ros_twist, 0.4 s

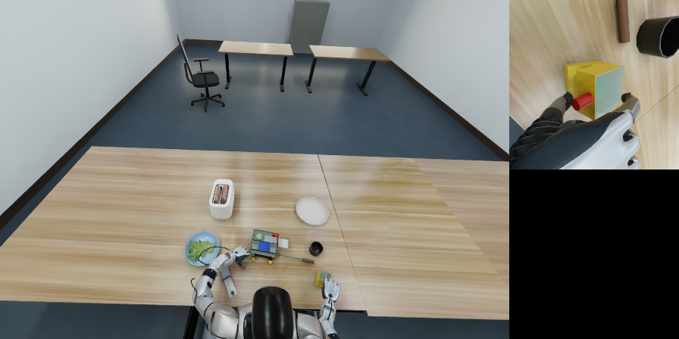R 201 -315 70, 46 -17 -87, 82 -30 49, 57, tips 12 63 137, 13 137 134, -5 80 89, -20 82 88, -33 86 82. L 287 86 25, -29 -39 -87, 78 -63 2, 69, tips -11 60 136, -14 146 129, 7 81 87, 20 83 85, 34 87 79. Camera -50 65 1147, 68 1 -74, 6 -100 3

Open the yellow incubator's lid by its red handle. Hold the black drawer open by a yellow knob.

right_twist: {linear: {x: 0.049, y: -0.012, z: 0.043}, angular: {x: 0.13, y: 0.40, z: 0.00}}
right_gripper: {position: 0.034}
right_thumb: {thumb_x: -0.009, thumb_y: 0.024, thumb_z: -0.004}
right_index: {index_x: -0.010, index_y: -0.033, index_z: 0.002}
right_middle: {middle_x: 0.000, middle_y: 0.000, middle_z: 0.000}
right_ring: {ring_x: 0.000, ring_y: 0.000, ring_z: 0.000}
right_little: {little_x: 0.000, little_y: 0.000, little_z: 0.000}
left_twist: {linear: {x: -0.013, y: 0.002, z: -0.007}, angular: {x: 0.01, y: 0.00, z: 0.00}}
left_gripper: {position: 0.072}
left_thumb: {thumb_x: 0.000, thumb_y: 0.000, thumb_z: 0.000}
left_index: {index_x: 0.000, index_y: 0.000, index_z: 0.000}
left_middle: {middle_x: 0.000, middle_y: 0.000, middle_z: 0.000}
left_ring: {ring_x: 0.000, ring_y: 0.000, ring_z: 0.000}
left_little: {little_x: 0.000, little_y: 0.000, little_z: 0.000}
